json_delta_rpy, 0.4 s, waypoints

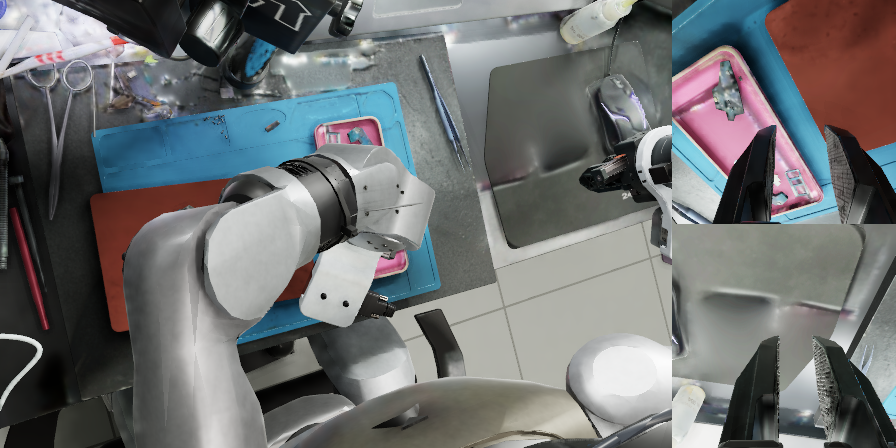R 123 -366 90, 0 -1 -100, -8 100 -1, 17. L 168 -73 52, -4 -2 -100, 62 78 -4, 27. Camera 210 140 702, -6 -33 -94, -34 -88 33

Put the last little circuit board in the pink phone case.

{"right": {"position": {"x": 0.1, "y": 0.0, "z": 0.0}, "grip": 0.19}, "left": {"position": {"x": 43.5, "y": 112.7, "z": -3.9}, "rotation": {"roll": -4.6, "pitch": 3.3, "yaw": -17.1}, "grip": 0.31}}
